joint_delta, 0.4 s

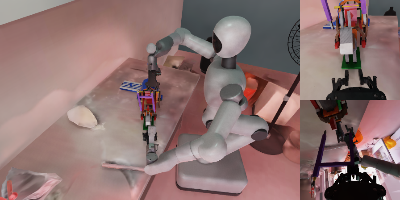R joints 108 19 -94 -75 -104 -54 -49, 431 112 305, -7 59 -80, -98 9 15, 10. L joints -60 54 99 -54 -78 -36 -73, 436 222 63, 15 -96 -24, -99 -15 -3, 24. Camera 349 975 1016, 8 -74 -66, -99 -11 0

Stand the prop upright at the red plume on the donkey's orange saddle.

R539424435504453527483490 L481498537500478489502499
